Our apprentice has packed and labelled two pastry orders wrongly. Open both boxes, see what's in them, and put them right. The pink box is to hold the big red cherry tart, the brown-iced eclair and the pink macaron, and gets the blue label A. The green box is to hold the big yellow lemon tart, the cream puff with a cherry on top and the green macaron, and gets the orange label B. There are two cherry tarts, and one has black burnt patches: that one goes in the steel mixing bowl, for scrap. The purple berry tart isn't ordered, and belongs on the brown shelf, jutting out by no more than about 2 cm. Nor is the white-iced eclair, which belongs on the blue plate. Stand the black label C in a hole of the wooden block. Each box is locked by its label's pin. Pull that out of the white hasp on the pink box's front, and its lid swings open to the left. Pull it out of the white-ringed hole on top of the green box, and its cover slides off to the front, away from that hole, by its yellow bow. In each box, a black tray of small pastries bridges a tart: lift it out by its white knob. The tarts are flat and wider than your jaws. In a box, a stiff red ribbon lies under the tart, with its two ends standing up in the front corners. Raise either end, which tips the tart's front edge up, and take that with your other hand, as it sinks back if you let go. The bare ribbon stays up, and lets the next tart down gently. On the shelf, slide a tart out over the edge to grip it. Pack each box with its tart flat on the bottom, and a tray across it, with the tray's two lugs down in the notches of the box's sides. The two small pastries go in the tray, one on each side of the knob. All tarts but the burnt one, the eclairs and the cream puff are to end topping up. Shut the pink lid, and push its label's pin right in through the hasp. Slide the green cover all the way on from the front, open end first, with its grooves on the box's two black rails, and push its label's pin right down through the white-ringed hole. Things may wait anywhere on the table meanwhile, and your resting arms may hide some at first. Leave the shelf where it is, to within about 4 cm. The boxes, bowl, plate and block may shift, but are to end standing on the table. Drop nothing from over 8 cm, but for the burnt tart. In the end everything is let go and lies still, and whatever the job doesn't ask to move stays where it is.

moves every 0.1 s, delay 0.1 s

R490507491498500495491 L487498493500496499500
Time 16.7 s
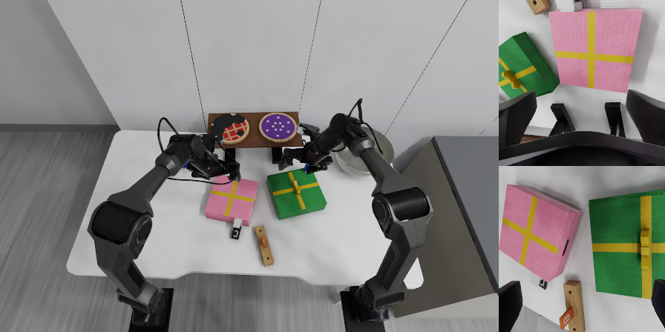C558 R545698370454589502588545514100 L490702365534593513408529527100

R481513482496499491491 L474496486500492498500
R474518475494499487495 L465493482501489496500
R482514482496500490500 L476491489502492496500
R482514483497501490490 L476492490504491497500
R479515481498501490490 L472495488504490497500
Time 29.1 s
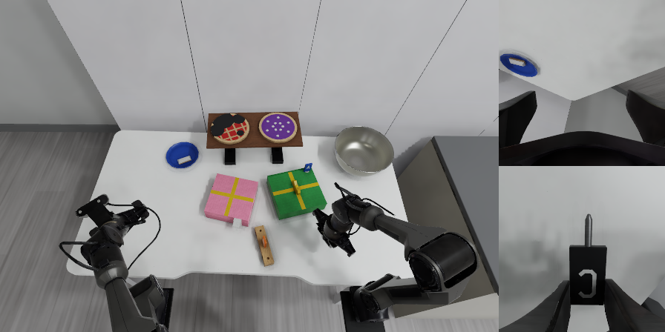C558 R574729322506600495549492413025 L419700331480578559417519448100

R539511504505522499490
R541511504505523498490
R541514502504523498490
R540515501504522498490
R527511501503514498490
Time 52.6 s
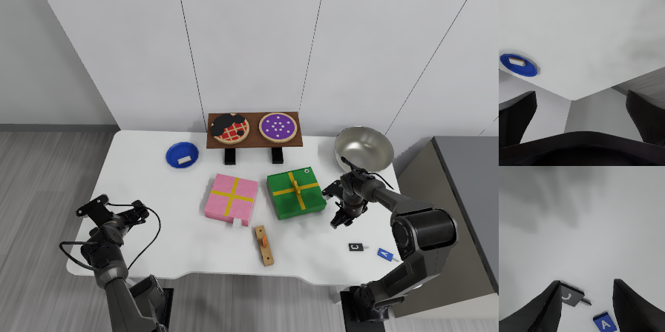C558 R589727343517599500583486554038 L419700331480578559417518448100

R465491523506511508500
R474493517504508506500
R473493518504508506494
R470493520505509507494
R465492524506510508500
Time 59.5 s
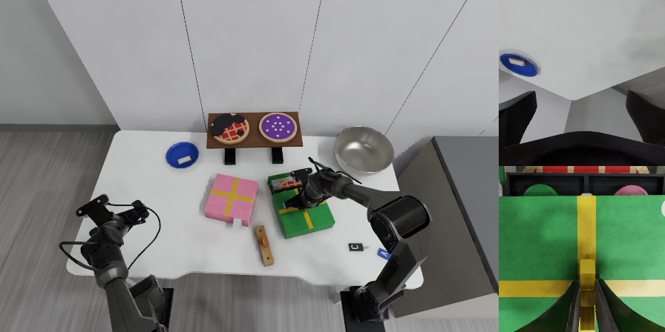C558 R557731353495598519597500525011 L419700331480578559417518448100

R510500471
R510500470
R510500470
R510500470
R509500474
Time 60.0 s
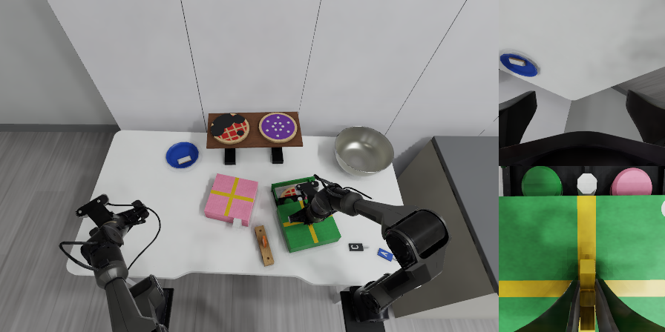C558 R560731339495598520597500524011 L419700331480578559417518448100

R508500479
R507501482
R506500486
R505500488
R505500489
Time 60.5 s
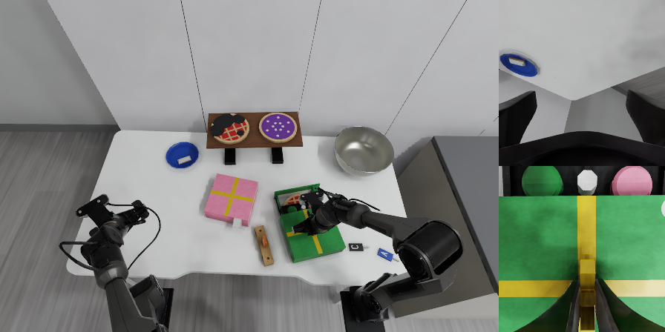C558 R562731333495598520597500523011 L419700331480578559417518448100

R505500490
R505500491
R502501495500498500491
R500501498500499501491
hold
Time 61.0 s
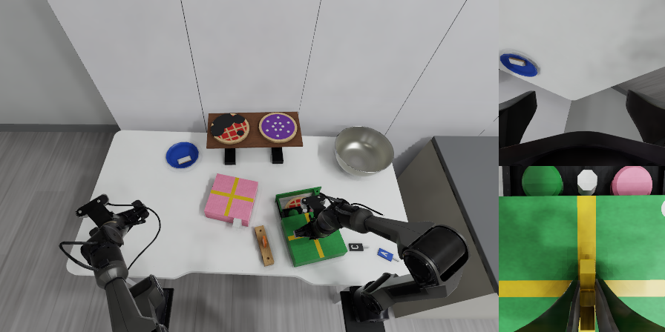C558 R563731331495598520597500523011 L419700331480578559417518448100

hold
hold
hold
hold
hold
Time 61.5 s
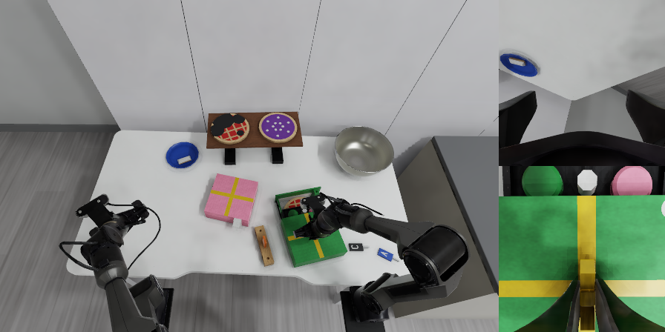C558 R563731331495598520597501524011 L419700331480578559417518448100

hold
hold
hold
hold
L511500506499508499500
L522501512497516499500
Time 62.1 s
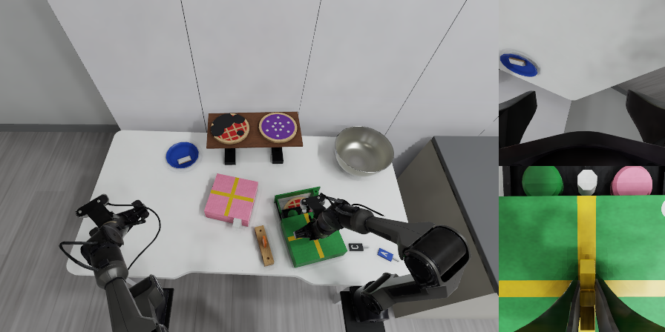C558 R563732331494598520597501525011 L420700332481578560416518449100

L531504514495522499492
L535509513493523497492
L536511511492523497492
L536511510492523497495
L537511510492523497493
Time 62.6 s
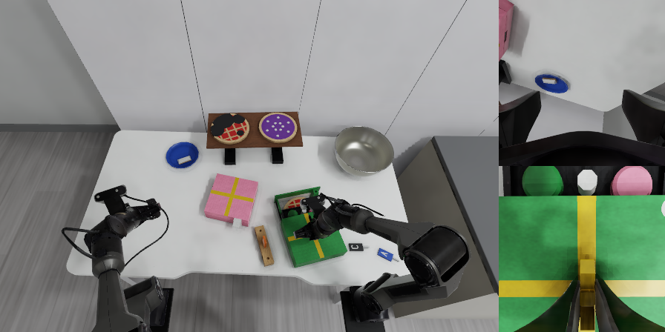C558 R563732331494598520597501525011 L433701337501582557404517477088

L537511510493524497495
L538512510493524497493
L539512510493524497495
L540511510494523497492
L540511510494523497494
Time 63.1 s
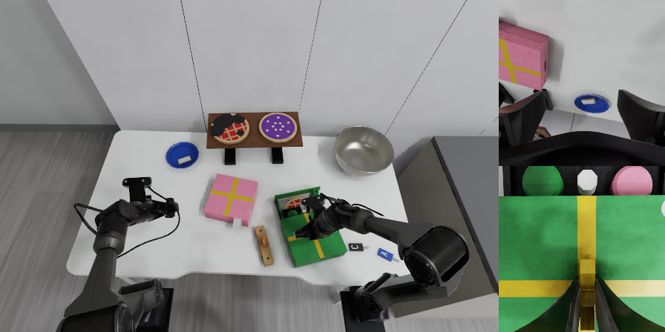C558 R563732331494598520597501525011 L448706342520587546402519508077

L541511511496523497492
L541510513497523498495
L542511513498523498492
L542511513499523498494
L529508509500516499500
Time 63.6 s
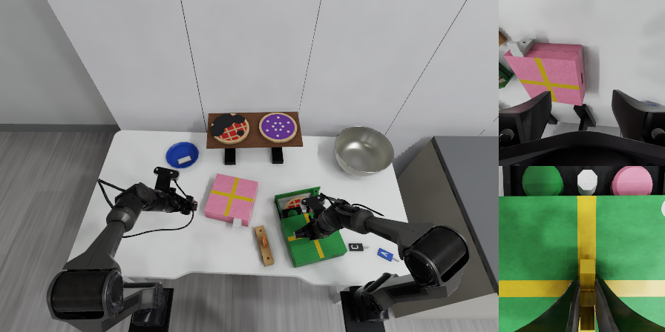C558 R563732331494598520597501525011 L464710348536588533411522539064

L530508508500515499493
L534509509500516499493
L529508508500514499500
L531508509501515499493
L535509510502516499494
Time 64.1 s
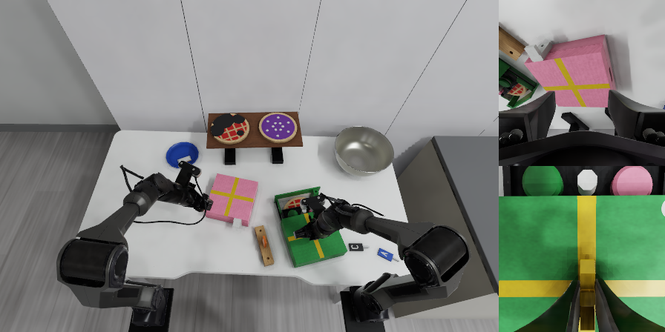C558 R563732331494598520597501525011 L478713352543587524423522560053

L532508508502514499500
L534509508502514499493
L537510509503516499493
L534509509503514499500
L535510509504514499492
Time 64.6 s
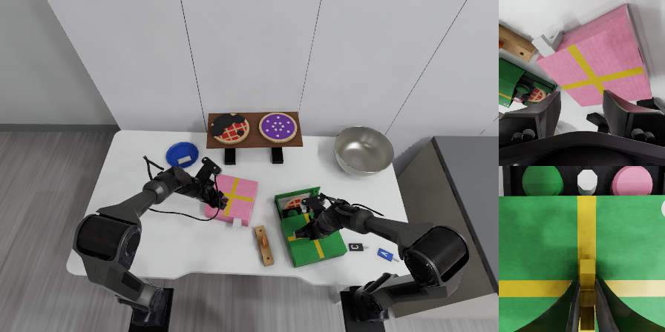C558 R563732331494598520597501525011 L490716355548586519436519575046

L537510510505515499492
L536510509505514499500
L537511509506514499491
L539511510506514499491
L539511510506513499500
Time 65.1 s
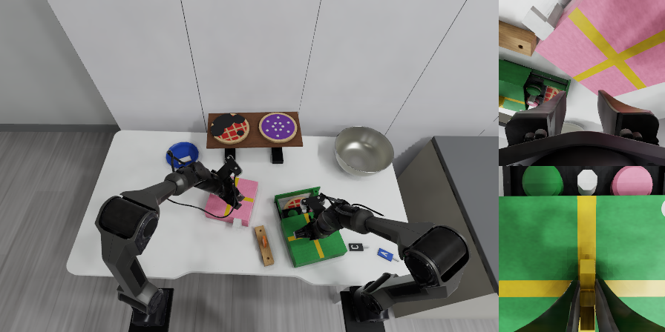C558 R563732331494598520597501525011 L507720360552584516455512588030

L539512510507512499500
L540513510507512498500
L540513510508512498500
L528509507505508499500
L525509505505507499500
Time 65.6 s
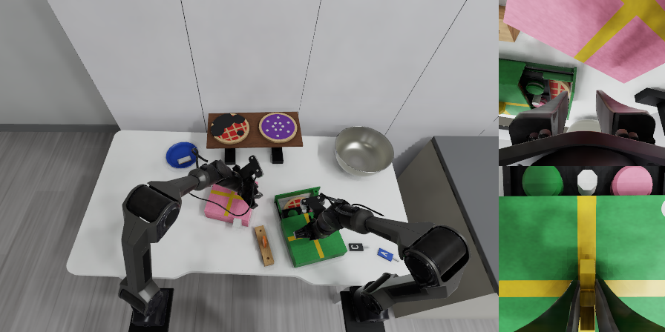C558 R563732331494598520597501525011 L521725364556581516469503595030

L523509505504505499500
L523510505504505499500
L521508504503505499500
L517507503503504499500
L514506502502503499500
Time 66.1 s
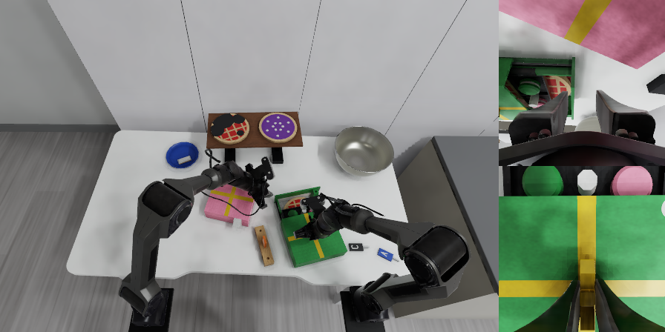C558 R563732331494598520597501525011 L529728367558580517476497597030

L511505502501502499500
L509504501501502499500
L505505497499502500500
L502506494
L500507492496501501500
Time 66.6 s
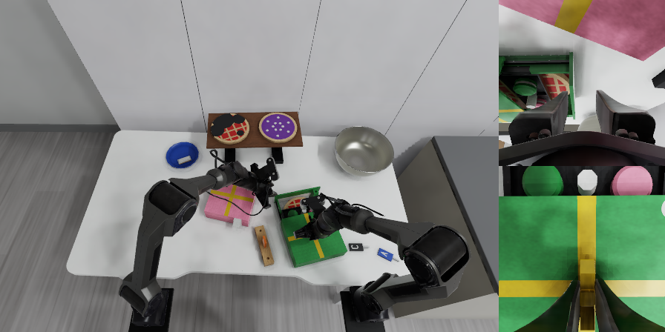C558 R563732331494598520597501525011 L532729368559579517478495597030

L499507492496501501500
L499506493496501501500
L499505493
L500505494
L500504494
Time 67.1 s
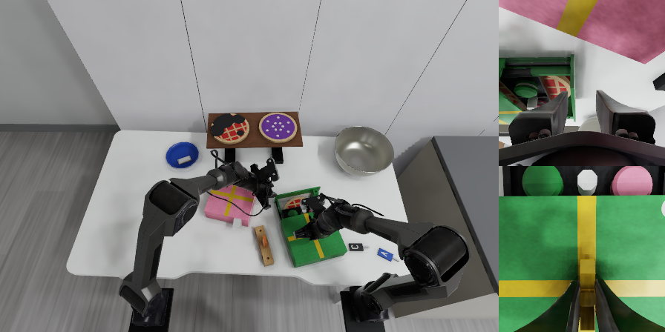C558 R563732331494598520597501525011 L531730367558580517478496597030

L500504494
L500504494
L500504494
L500504494
L500504494
L500504494
L500504494
L500503495
L500502497
L500502498
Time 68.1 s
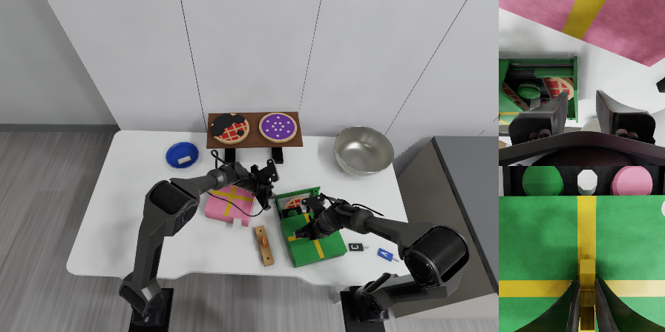C558 R563732331494598520597501525011 L532730366558580515479498598030

L500501498
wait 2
L507504502501500499500
L514506505502501498500
L514505506503501498500
L512504506
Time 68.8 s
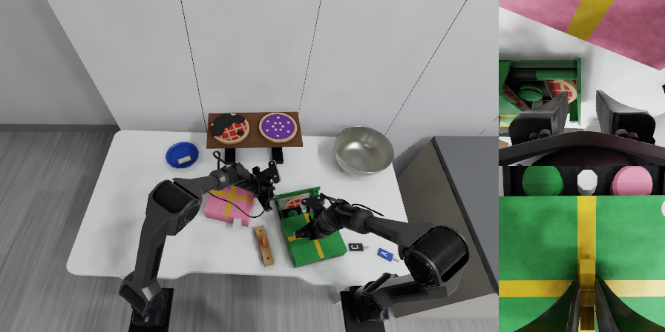C558 R563732331494598520597501525011 L534733366559580513480499598030

L510505506
L506503506
L506504506
L506504506
L506503506
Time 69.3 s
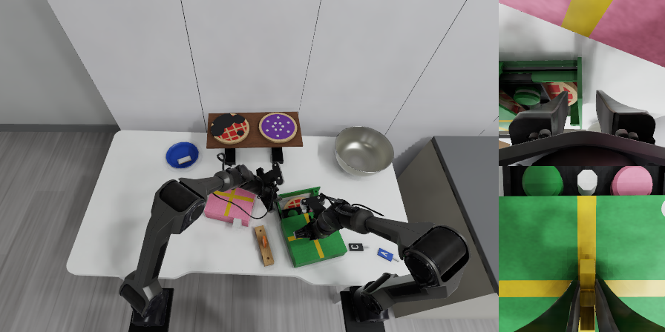C558 R563732331494598520597501525011 L537735366559579513481498598030

L504503503500499500500
L501502500499500501500
L500502498
L499502498
L500501498500500500492
